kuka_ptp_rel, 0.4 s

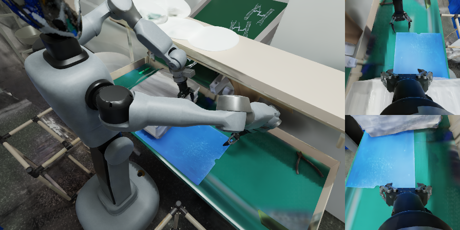R joints -163 -46 80 41 46 24 -70, 497 -422 32, -13 39 -91, 99 8 -11, 102. L joints 140 88 -77 -81 -97 31 20, 458 -148 140, 2 -35 -94, -100 -8 0, 102. Camera -159 -593 912, 49 45 -75, 69 -72 1

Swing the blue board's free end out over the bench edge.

R: PTP_REL {A1 -1.66, A2 -2.03, A3 -2.60, A4 -3.01, A5 3.12, A6 1.93, A7 0.88}
L: PTP_REL {A1 1.87, A2 -1.11, A3 1.56, A4 -0.64, A5 1.22, A6 -2.00, A7 -1.11}
